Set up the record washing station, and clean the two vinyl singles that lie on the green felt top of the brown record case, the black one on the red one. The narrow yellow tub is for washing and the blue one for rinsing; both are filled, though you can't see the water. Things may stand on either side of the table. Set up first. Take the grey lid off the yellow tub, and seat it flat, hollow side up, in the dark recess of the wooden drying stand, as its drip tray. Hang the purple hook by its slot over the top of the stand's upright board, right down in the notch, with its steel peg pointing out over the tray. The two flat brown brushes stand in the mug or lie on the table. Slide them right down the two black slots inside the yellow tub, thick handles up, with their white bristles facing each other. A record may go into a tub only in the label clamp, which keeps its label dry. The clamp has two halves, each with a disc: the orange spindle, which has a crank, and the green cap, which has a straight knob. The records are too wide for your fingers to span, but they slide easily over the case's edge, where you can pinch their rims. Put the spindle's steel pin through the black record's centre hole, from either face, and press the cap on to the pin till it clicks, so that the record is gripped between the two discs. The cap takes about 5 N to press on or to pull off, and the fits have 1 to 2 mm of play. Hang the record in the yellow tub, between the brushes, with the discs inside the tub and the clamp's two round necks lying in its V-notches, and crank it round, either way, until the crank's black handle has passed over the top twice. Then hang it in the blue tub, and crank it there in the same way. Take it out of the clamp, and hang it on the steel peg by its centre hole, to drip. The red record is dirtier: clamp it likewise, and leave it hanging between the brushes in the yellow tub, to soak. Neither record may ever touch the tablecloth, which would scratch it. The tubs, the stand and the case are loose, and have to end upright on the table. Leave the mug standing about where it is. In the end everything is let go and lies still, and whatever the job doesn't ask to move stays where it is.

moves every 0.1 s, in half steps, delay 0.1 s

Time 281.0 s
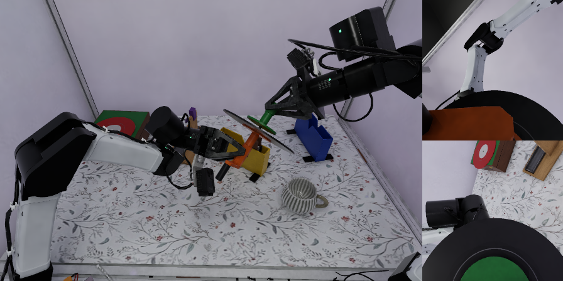C540 R525568357423556531564572529020 L514585341585482450545573551020

R500504498
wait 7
R502500502
R506494505
R509490507
R511484509
R513478510 L498496498
R515474510504502502490 L498496498
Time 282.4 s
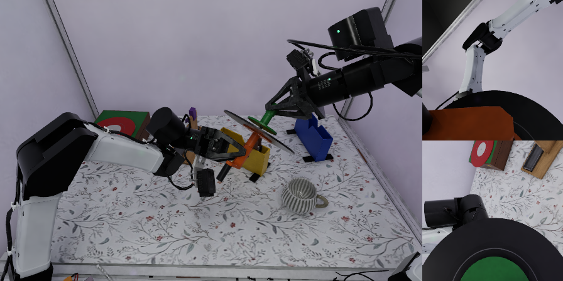C540 R525568357423557530564571528020 L514586342585482451545574551020

R511478507 L496498498
R508482503 L496498498
R506484503 L496498498
R506484503 L496498498
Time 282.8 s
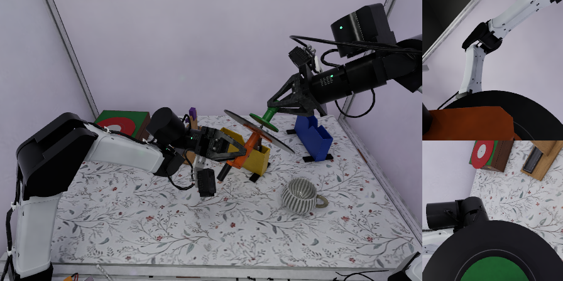C540 R526567358423557530564571528020 L514586342585482451545574551020

R506484503 L496498498
R506484503 L496498498
R504486502 L496498498
R502492498 L498496502
R500498496 L497494508
L497494512
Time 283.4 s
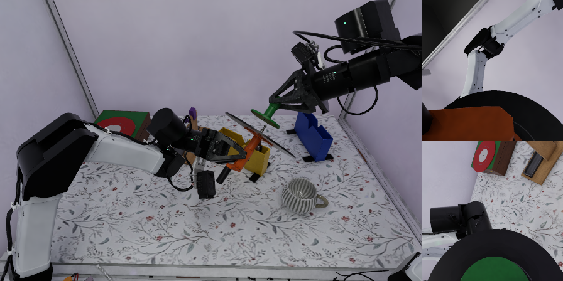C540 R527565359423555532564572529020 L514586340584483448546573550020

L497494510
L497494510
L499494508
L499494506
L500494504
L500494504
R503502494 L500496504
R505504493500502500490 L500496504
R509506489 L500496502
R512508487502502502490 L500496502
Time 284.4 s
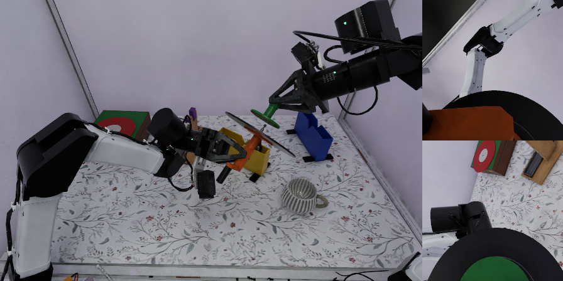C540 R527565359423556532564572529020 L514586340584483449545574550020

R511504489 L500496500
R507500495
R502496500
hold
